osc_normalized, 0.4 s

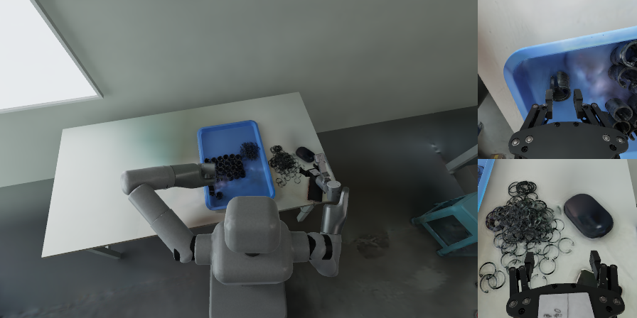R 459 -333 111, 78 21 -59, 25 -97 -1, 70. L 342 178 87, 0 0 -100, 100 0 0, 26. Camera -148 35 1336, 48 0 -88, -1 -100 -1

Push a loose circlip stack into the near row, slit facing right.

[0.000, 0.000, 0.000, 0.000, 0.000, 0.000, -1.00, -0.001, 0.000, -0.118, 0.001, 0.005, 0.042, 0.27]
